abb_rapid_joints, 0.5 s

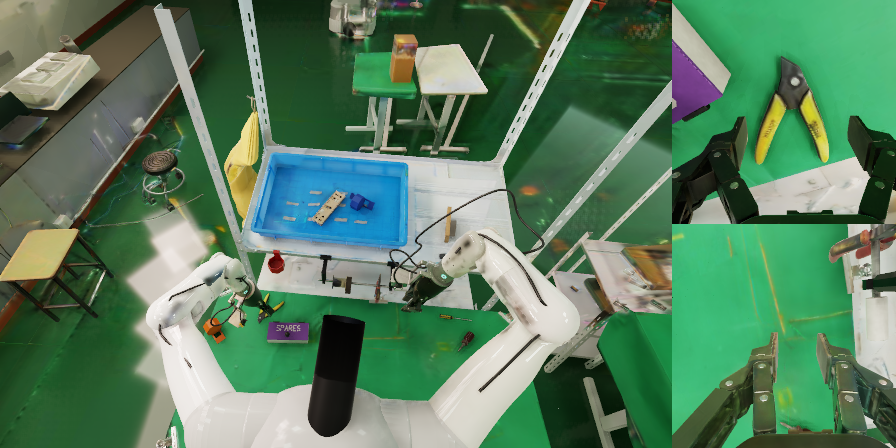R joints 156 -47 -120 73 -55 -79 33, 417 -232 265, 11 23 -97, 98 -17 8, 32. L joints -111 51 88 -63 96 71 95, 483 280 39, 18 -8 -98, 45 89 1, 79. Camera -117 1 1281, 65 1 -76, 4 -100 3
T_ROB_R: MoveAbsJ [155.7,-47.5,-120.4,73.3,-55.3,-79.3,33.4], vmax, fine, tool0;
T_ROB_R: g_MoveTo 31.6;
T_ROB_L: MoveAbsJ [-110.6,50.9,88.0,-62.6,95.6,70.9,94.5], vmax, fine, tool0;
T_ROB_L: g_MoveTo 79.0;

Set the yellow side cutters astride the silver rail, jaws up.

T_ROB_R: g_MoveTo 32.3;
T_ROB_L: MoveAbsJ [-108.5,52.3,88.3,-60.5,96.3,68.6,95.4], vmax, fine, tool0;
T_ROB_L: g_MoveTo 79.6;
